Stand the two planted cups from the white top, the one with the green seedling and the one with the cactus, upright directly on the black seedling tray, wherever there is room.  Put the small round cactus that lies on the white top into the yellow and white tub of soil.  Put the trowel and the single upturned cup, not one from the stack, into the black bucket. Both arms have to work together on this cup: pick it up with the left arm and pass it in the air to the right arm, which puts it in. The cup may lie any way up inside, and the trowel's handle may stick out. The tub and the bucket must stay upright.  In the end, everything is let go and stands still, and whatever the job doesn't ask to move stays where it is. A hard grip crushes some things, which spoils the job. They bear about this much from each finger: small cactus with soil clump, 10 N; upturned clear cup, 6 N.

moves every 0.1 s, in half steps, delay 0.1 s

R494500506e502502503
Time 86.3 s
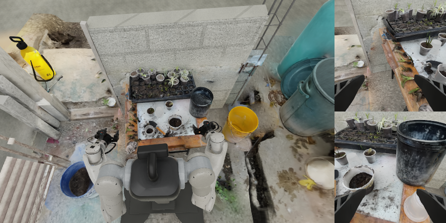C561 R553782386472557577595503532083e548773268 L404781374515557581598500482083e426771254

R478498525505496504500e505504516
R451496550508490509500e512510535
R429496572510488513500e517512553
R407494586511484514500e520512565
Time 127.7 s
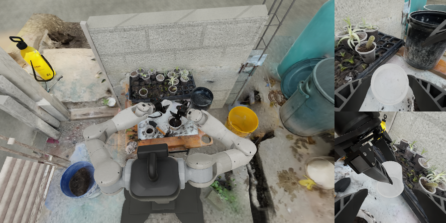C561 R508778419437548561548462579077e597730320 L497782429562553557567500426056e399730341

R489510513
R487510513
R484514516
R482516517
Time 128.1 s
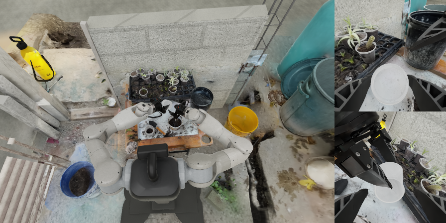C561 R504780422437548561548462579077e594733323 L497782429562553557567500426056e399730341

R485514518
R486512515
R487510513
R488510512
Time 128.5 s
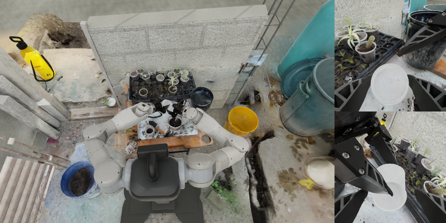C561 R502783425437548561548462579077e591736326 L497782429562553557567500426056e399730341

R493508509
R493508509
R492508510
R491508508
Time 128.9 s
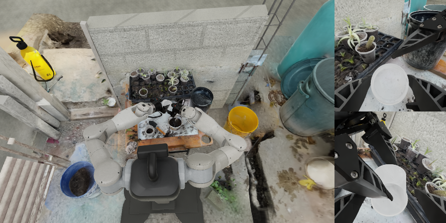C561 R500784427437548561548462579077e589737328 L497782429562553557567500426056e399730341

R492506507
R492506507
R492506507
R494506506
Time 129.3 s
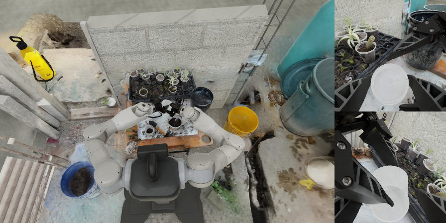C561 R498785428437548561548462579077e588739329 L497782429562553557567500426056e399730341

R494506506
R494506506
R491506505
R492506507
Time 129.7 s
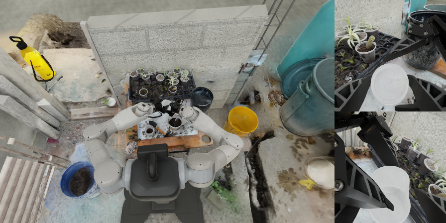C561 R497786429437548561548462579077e587739330 L497782429562553557567500426056e399730341

R492506507
R494504506
R493504504
R494504506
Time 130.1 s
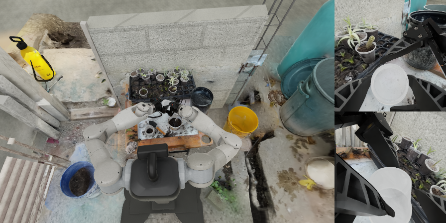C561 R496787430437548561548462579077e585740331 L497782429562553557567500426056e399730341

R495502503500500500485
R498502501500500500485
R500502500500500500492
hold
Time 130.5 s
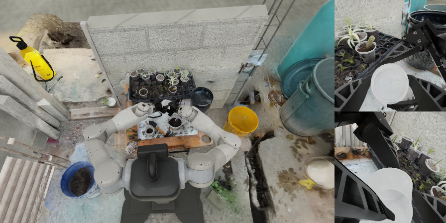C561 R496787431437548561548462579064e585740332 L497782429562553557567500426056e399730341

hold
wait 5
L500500500500500500514
L500500500500500500514
L500500500500500500508
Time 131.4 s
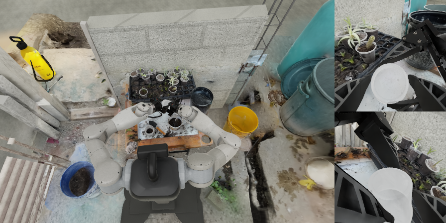C561 R496787431437548561548462579063e585740332 L497782429562553557567500426069e399730341

hold
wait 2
L486480488
L470460473
L450438467500494500500
